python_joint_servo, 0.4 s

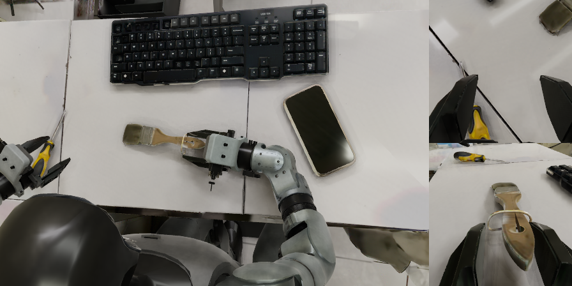R joints -22 -13 32 37 10 -34 53, 189 43 29, 13 98 -15, 99 -14 -5, 37. L joints 37 81 -2 13 -54 -32 -40, 166 308 66, 59 -47 -66, -67 -74 -8, 56. Camera 146 -200 848, 6 23 -97, 5 -97 -23
right.servo_j([-0.390, -0.225, 0.564, 0.641, 0.183, -0.596, 0.933])
right.gripper.move(0.037)
left.servo_j([0.649, 1.420, -0.034, 0.233, -0.944, -0.562, -0.690])
left.gripper.move(0.056)

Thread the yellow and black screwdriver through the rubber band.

right.gripper.move(0.033)
left.servo_j([0.622, 1.317, -0.040, 0.357, -1.017, -0.590, -0.774])
left.gripper.move(0.057)
